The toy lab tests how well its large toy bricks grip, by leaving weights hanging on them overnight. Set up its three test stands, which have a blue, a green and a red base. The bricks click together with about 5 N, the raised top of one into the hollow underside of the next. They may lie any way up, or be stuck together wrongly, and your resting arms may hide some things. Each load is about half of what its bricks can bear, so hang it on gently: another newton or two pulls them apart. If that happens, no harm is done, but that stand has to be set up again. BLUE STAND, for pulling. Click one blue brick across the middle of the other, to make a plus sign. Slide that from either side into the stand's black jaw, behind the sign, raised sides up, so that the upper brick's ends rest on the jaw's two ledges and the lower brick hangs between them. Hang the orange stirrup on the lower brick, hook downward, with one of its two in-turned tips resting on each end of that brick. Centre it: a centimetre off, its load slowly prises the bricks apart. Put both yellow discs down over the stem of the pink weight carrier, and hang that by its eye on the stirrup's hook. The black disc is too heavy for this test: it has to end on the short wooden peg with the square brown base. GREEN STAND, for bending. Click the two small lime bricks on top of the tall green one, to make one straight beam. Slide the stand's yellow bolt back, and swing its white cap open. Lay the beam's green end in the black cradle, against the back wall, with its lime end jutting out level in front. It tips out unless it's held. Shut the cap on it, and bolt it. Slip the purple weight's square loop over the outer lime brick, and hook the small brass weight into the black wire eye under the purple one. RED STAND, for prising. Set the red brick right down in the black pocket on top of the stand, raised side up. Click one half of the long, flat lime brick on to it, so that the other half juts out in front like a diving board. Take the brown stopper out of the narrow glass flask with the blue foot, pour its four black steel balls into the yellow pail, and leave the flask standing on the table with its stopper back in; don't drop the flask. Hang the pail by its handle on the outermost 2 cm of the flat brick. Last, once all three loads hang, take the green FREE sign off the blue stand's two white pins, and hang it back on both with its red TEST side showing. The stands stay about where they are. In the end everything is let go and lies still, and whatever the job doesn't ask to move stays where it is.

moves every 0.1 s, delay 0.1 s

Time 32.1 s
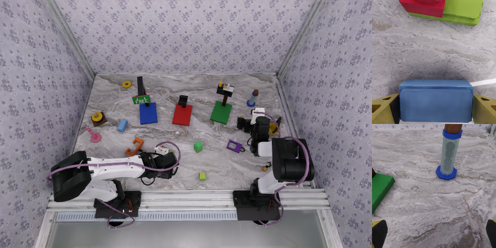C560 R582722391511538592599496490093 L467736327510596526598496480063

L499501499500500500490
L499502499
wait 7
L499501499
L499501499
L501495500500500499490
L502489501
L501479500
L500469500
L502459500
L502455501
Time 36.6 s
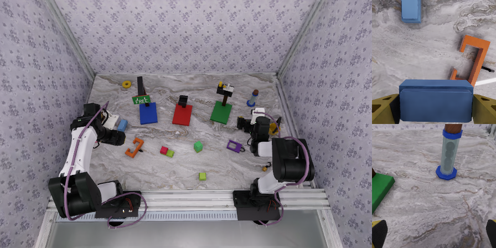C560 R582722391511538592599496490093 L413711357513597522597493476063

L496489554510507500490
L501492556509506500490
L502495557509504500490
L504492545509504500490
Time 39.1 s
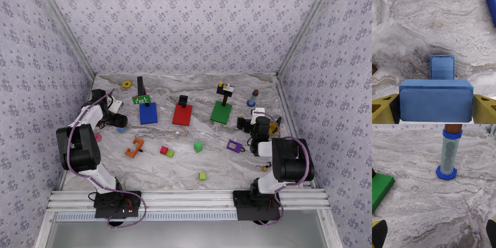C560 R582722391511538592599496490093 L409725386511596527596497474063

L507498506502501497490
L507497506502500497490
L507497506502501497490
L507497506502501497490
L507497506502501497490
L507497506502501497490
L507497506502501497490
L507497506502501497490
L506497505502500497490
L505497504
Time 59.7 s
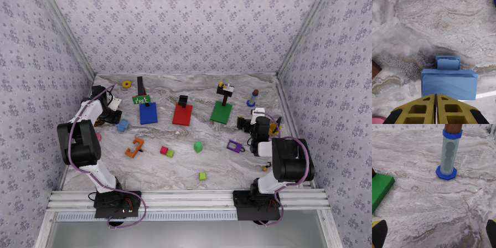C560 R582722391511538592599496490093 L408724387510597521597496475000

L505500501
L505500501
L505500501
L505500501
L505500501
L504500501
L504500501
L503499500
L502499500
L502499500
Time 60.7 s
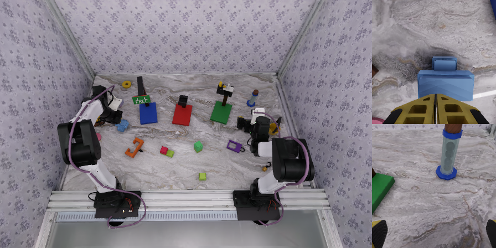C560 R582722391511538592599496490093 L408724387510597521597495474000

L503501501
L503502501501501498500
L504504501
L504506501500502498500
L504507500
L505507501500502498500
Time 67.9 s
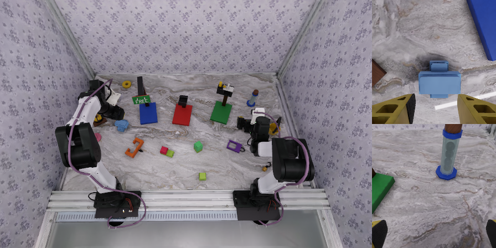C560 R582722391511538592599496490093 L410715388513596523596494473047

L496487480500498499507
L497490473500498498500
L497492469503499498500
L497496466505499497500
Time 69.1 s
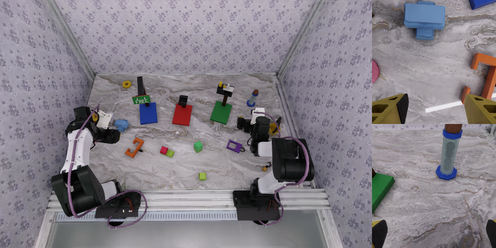C560 R582722391511538592599496490093 L409715359519591536597488478053

L497515511517500498500
L496513514518501498500
L495516514517500498500
L495519514516500497500
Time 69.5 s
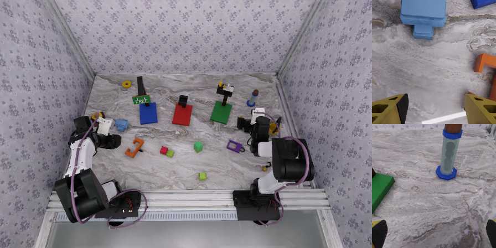C560 R582722391511538592599496490093 L409722359522586545597487478053

L496517515517500498500
L495514516518500498500
L495513516520500498500
L495513515521500498500
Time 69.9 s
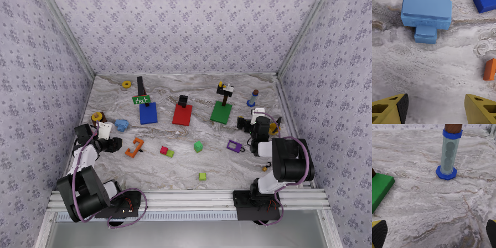C560 R582722391511538592599496490093 L409728361524581554596487477053

L496510513522501499500
L497505512522501500500
L497499513521501501500
L497495513519501502500
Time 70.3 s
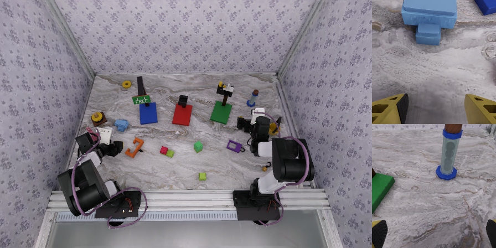C560 R582722391511538592599496490093 L408733362526571565596488475053

L500493512515501501500
L504493509510501499500
L504495510509501499500
L503498511508501499500
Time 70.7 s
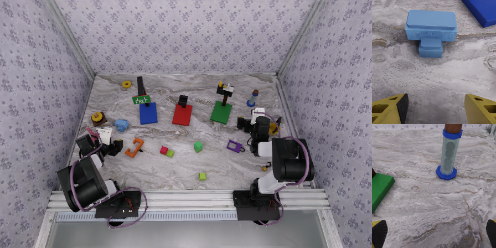C560 R582722391511538592599496490093 L408732366525564573596492473053

L502500512507501500500
L502499512506500501500
L501497512506500501500
L499496512506499502500
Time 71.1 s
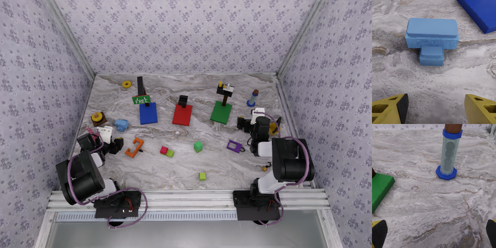C560 R582722391511538592599496490093 L408733369526562574596493472053

L497497512506499503500
L496496513506499503500
L495495511505498503500
L494494509505498503500
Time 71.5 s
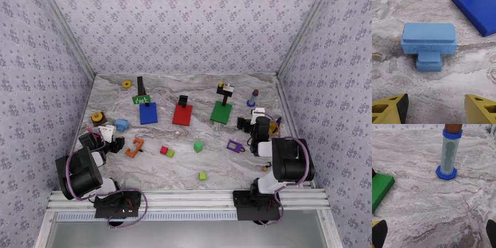C560 R582722391511538592599496490093 L409733371527561575595494470053

L494493508505497503500
L494494508504498502500
L494494507504498502500
L495494507504498502500
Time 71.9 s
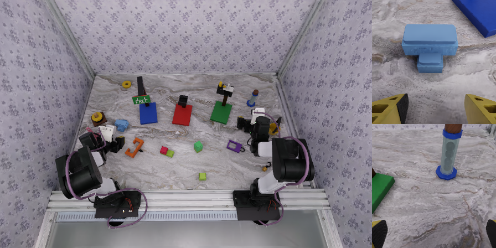C560 R582722391511538592599496490093 L409733371526560575595495470053

L495495506504498502500
L495495506504498502500
L495495506504498502500
L495495506504498502500
L495495506504498502500
L496496505503498501500
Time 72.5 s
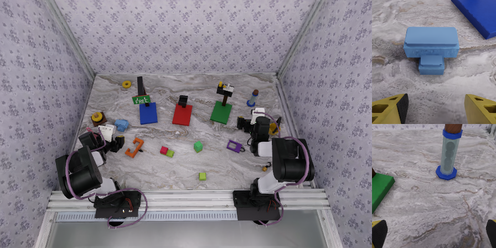C560 R582722391511538592599496490093 L408732372526559576596496471053

L497498504
L499499502
hold
hold
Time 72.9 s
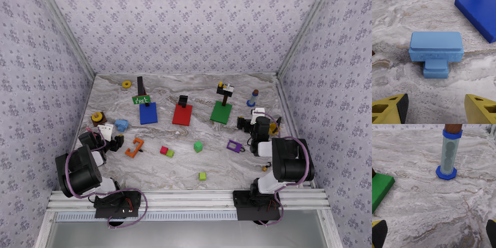C560 R582722391511538592599496490093 L408732373525558577596497472053

hold
hold
hold
hold
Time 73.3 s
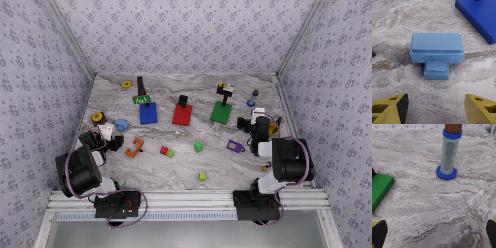C560 R582722391511538592599496490093 L407731373524558578596497472053

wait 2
L500501499
L500501499
hold
L500501498
L500501499
L502504504
L503507508501501500500
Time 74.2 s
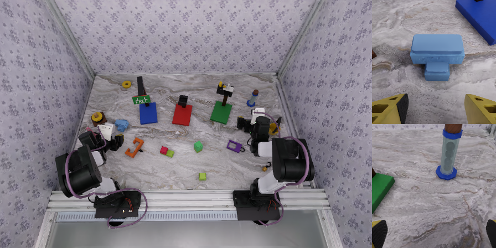C560 R582722391511538592599496490093 L407731373524558578596498472053

L503507510
L500502511503501500500
L498498512504500501500
L498497513504500501500
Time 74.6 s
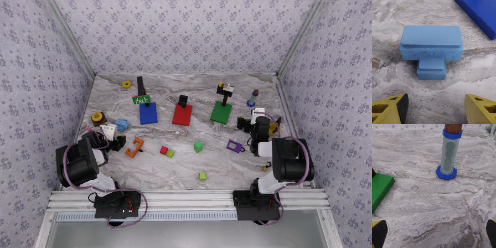C560 R582722391511538592599496490093 L409736375526559576596495471053

L500497514504501501500
L499497515504501501500
L498496513504500501500
L497495510503500501500
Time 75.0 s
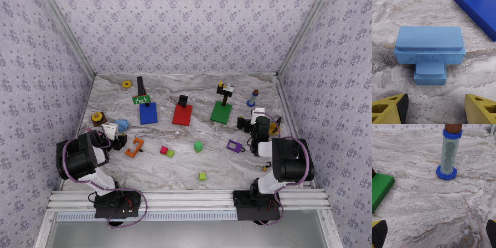C560 R582722391511538592599496490093 L410738377527558577595495470053

L497493508503500501500
L497493507503500501500
L497494506
L498495505
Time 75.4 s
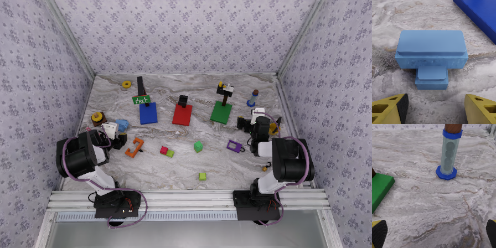C560 R582722391511538592599496490093 L410737378527558577595496470053

L498496505
L498496504
L498496504
L498497504
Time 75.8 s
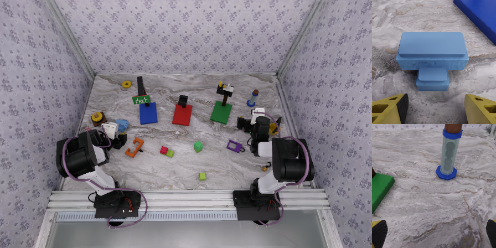C560 R582722391511538592599496490093 L410737378527557578595496470053

L498496504
L498496504
L498497504
L498497504
L498496504
L498496504
L498496504
L498496504
L498496504
L498496504
L498497503
L499498502
L499498501
L499498501
L499498501
L499498502
L500500504
L501502506
L502503508
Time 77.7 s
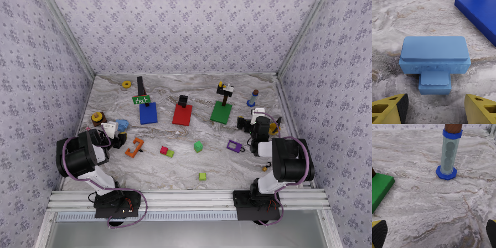C560 R582722391511538592599496490093 L409736379527557578595497470053

L502504509
L501502510
L499501508
L499500505
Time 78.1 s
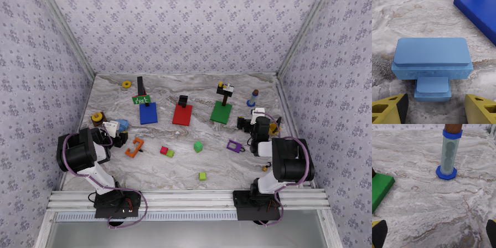C560 R582722391511538592599496490093 L410738382527557578595496469053

L499500502
L499500501500499501467
L499500501500499501467
L500500501500499500483
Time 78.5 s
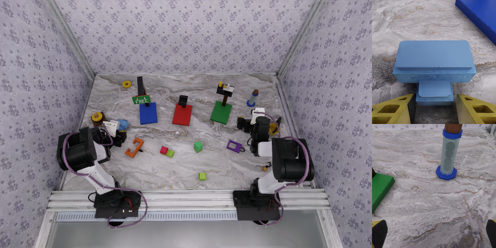C560 R582722391511538592599496490093 L410738382527556578595497470031

L500500501500500500490
L500500501500500500490
L500500501500500500490
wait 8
L500499499
L500496499
L501488498
L501479498
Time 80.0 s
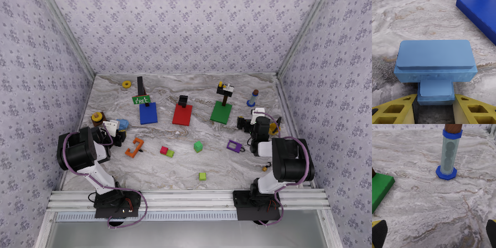C560 R582722391511538592599496490093 L410738382527557578595497470031

L496473496499499500490
L491472494499497500490
L493478486497500500490
L498484478496504500490
